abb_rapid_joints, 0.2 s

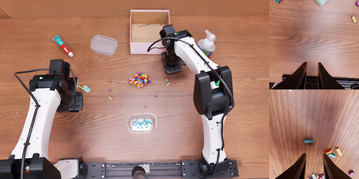R joints 16 133 107 -66 0 94, 425 -130 40, -2 0 -100, -98 -21 2, 27. L joints 3 82 63 -72 0 0, 229 260 140, -1 -1 -100, 5 -100 1, 19. Camera 24 31 909, 34 0 -94, -2 -100 0
T_ROB_R: MoveAbsJ [16.3,133.0,107.4,-65.6,-0.4,93.8], vmax, fine, tool0;
T_ROB_R: g_MoveTo 26.8;
T_ROB_L: MoveAbsJ [2.8,81.9,63.0,-72.1,0.1,-0.3], vmax, fine, tool0;
T_ROB_L: g_MoveTo 19.0;

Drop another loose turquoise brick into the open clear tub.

T_ROB_R: MoveAbsJ [15.2,133.7,109.0,-64.9,-0.4,93.2], vmax, fine, tool0;
T_ROB_R: g_MoveTo 27.0;
T_ROB_L: g_MoveTo 19.5;
